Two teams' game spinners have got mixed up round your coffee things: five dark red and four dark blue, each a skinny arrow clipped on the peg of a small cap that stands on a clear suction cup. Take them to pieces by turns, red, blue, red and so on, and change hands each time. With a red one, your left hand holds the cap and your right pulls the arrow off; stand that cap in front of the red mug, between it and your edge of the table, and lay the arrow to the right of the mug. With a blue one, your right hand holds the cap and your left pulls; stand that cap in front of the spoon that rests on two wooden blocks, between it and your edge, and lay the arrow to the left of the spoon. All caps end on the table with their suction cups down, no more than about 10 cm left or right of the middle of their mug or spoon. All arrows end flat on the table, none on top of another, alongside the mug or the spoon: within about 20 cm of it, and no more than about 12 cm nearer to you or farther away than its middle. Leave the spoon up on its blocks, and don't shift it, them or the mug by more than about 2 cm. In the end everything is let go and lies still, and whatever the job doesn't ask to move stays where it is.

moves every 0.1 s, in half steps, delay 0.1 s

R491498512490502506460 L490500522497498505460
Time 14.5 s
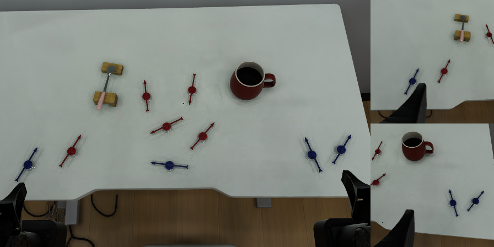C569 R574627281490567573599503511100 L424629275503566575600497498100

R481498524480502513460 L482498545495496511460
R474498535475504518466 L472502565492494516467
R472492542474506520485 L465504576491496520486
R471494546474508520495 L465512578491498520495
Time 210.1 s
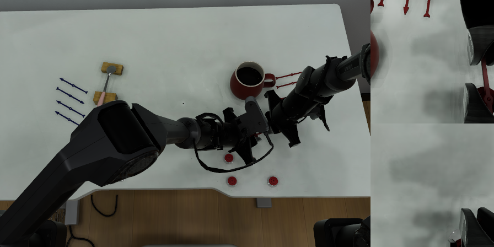C569 R554704323481598491534498406008 L546704319564573523534500406021

R497480495 L497502495
R500490492 L497502495
R501494490 L499502496
R501494490 L499502496
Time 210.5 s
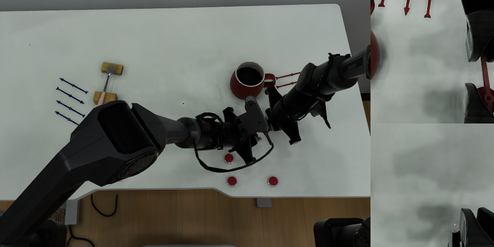C569 R553702324480598492534499406008 L546704319564573523534500406021

R501494490 L499502496
R501496490 L497502497
R502498492
R501500496
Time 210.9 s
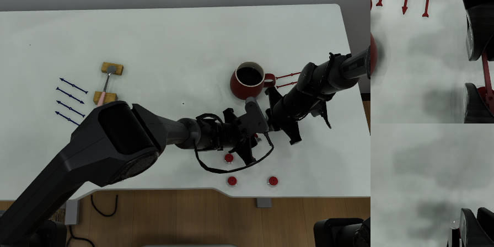C569 R553701324480598491534499406008 L546705319564573523534500406021

hold
hold
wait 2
R525494509 L501510502
R549488517 L501520502
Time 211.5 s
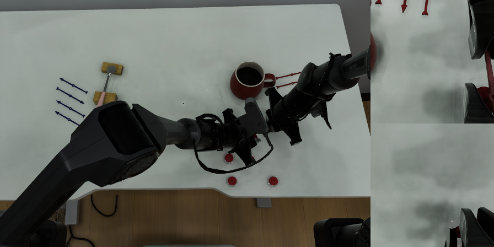C569 R554701323480598491534498406008 L545705318564574523534500406021

R569488529501502498493 L501526502
R577492539503504497493 L505526503
R576500549505504495493 L507516506
R574508550506504493493 L509508506
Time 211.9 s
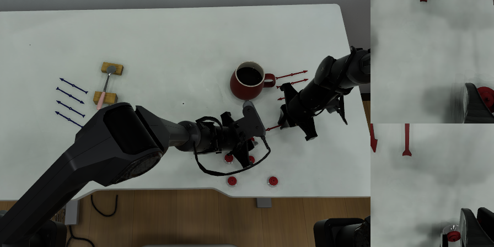C569 R564700326481598491532497405008 L544709318562575522534500406021

R574514550504504493493 L511502507501500496517
R575520547502504492493 L511500507501500496517
R575522547502506492493 L509498506501500496511
R575522547502506494493 L507498506
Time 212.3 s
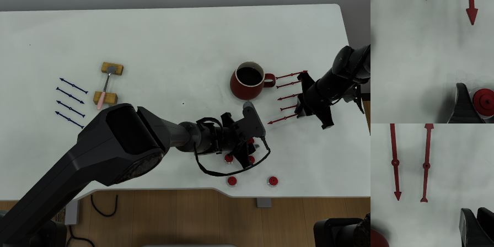C569 R576702334484599493530498405008 L545710318563575522534500406036

R563532542502506494493 L497474503
R555542535502506494492 L490452499
R533544523 L466440497501496504500
R519542515 L451436499500492508500
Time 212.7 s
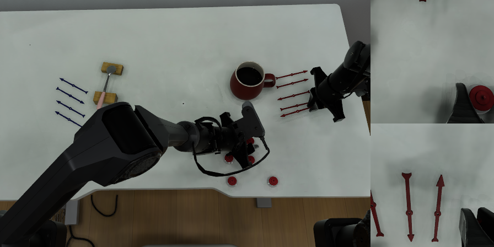C569 R586708340487599493526497404008 L543706317563575522534500406037

R511534513 L430454500498488514515
R509528515 L415472502495486519515
R506518516504500499514 L406482502492484521507
R506510516506500500513 L404484502491484520500
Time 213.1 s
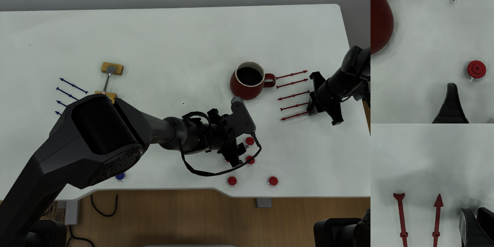C569 R586712339487599492526495404009 L533699316556579524538501408051

R506506516506500500509 L406484502491484518500
R507490514 L407484500491484518500
R507474512 L407484500491484518500
R508462510 L407484498491482518500
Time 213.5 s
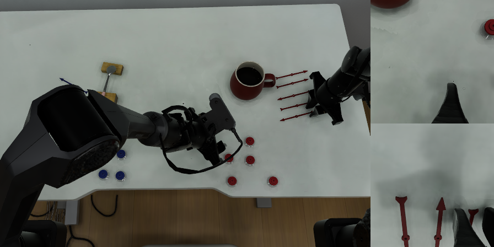C569 R587712340487599493526497404020 L519697316546585524545501411051

R508450500505486495500 L407482498491482518500
R510444486502470492500 L406482496491482518500
R512446470503460490532 L406484496492482516500
R515450460503454490532 L406484496490480516500
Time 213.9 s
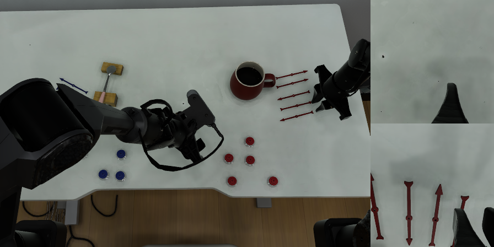C569 R589702339491599495536498407033 L503693315535591524554501416051

R512454454504452491518 L406484496490478516500
R512456454504452491500 L404484495490478516500
R514456456508452492500 L405484493490478514500
R515454458508452492500 L405484493490478514500
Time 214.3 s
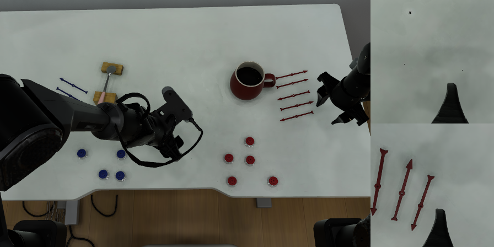C569 R590695331496600493556497417051 L490691315526594523562502422051

R517454461510452492500 L405484491490476514500
R517456461512452493500 L405484491490476514500
R519456460512452493500 L405484491491474512500
R519456460512452493500 L405484491491472512500
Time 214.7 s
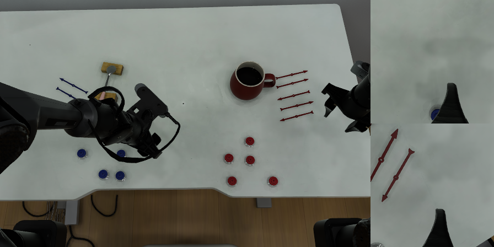C569 R592687322500600496576497434051 L476688315518596522571503430051

R518456461512452493500 L405484491489470510500
R517456461512452495500 L406484489489468510500
R516456463512454495500 L406484488487466509500
R516458465514456495500 L406484488488466507500
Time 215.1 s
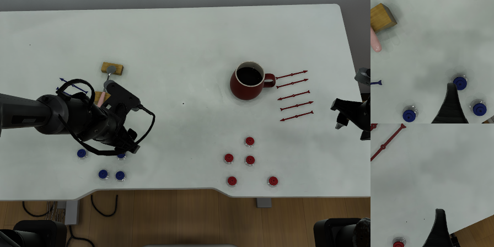C569 R595679314503600502590498456051 L461685314510598520582503443051

R509472480509470498500 L407484486488464507500
R505488495506484500500 L407484486488464505500
R501496504504494501500 L409484484491462504500
R501500504 L409484484491462504500
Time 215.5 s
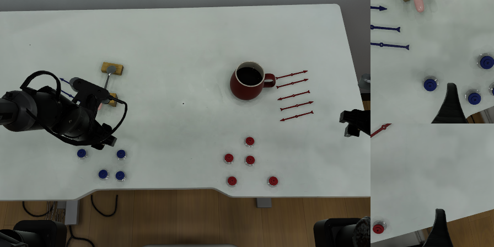C569 R596675310504600506596498471051 L445681314504599517593503463051

R500500506 L409484484489460501500
R500500506 L411484485489458501500
R500500506 L411484483490456499500
R501500504 L416484482492456500500
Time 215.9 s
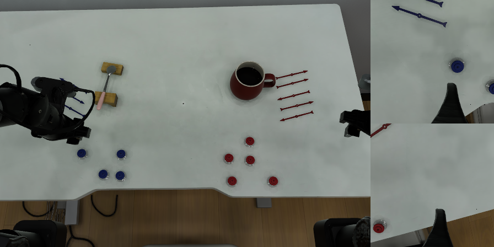C569 R596675310503600506596499472051 L433679314500599514599502483051

R501500504 L443488483492470500500
L450490485494474498500
L453490490494476498500
L453488492496474499500
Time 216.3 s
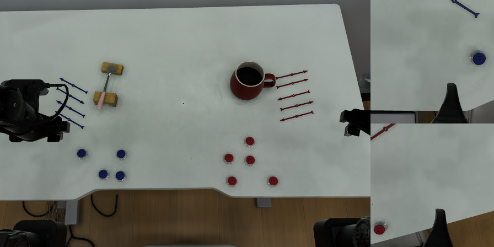C569 R596675311503600507596499472051 L422677312498599511600502502051

L462488494496480499500
L469488498499484498500
L473490499499486498500
L475490500498488499500
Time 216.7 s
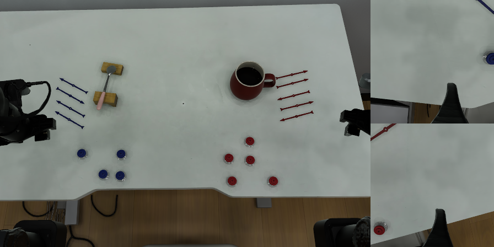C569 R596675311503600507596499472051 L416676311498600509599501513051

L478490498498488499500
L480490499500488500500
L480492499500488500500
L482492499501488498500
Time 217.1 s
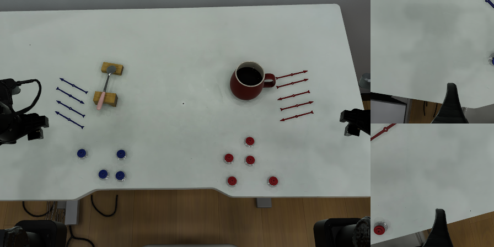C569 R596675311503600507596499472051 L413675311497600509598501519051

L485492500499492498500
L491492502
L496494501
L498496499
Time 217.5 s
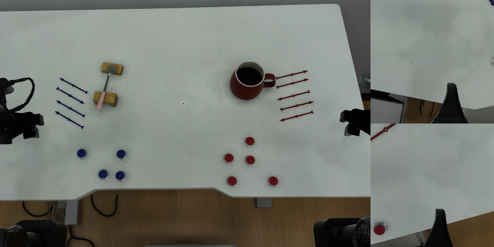C569 R596675311503600507596499472051 L411675311498600509597500523051

L498496499
L498496499
hold
hold
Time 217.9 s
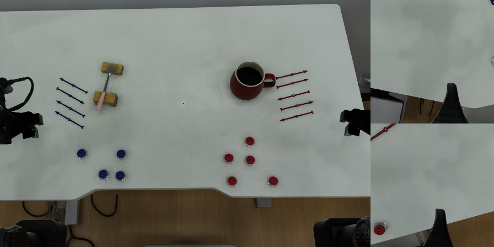C569 R596675311503600507596499472051 L411674311498600508597500523051

hold
hold
hold
hold
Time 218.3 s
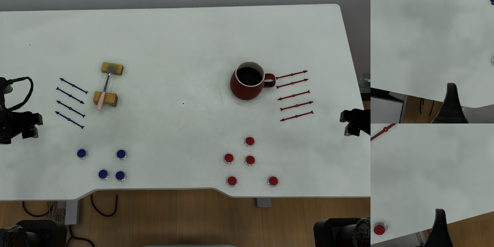C569 R596675311503600507596499472051 L411674311498600508597500523051

hold
hold
hold
hold
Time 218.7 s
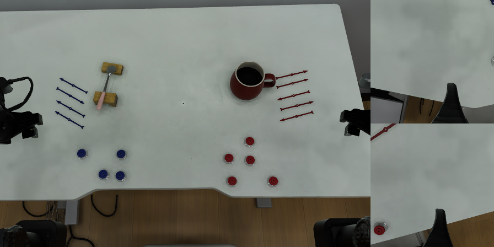C569 R596675311503600507596499472051 L411674311498600509597500523051

hold
hold
hold
hold
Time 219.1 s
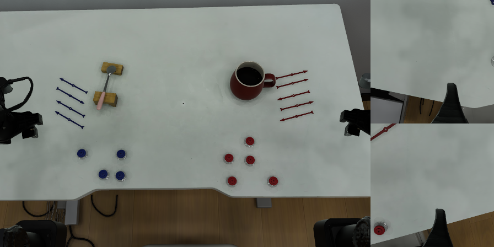C569 R596675311503600507596499472051 L411674311498600509597500523051

done
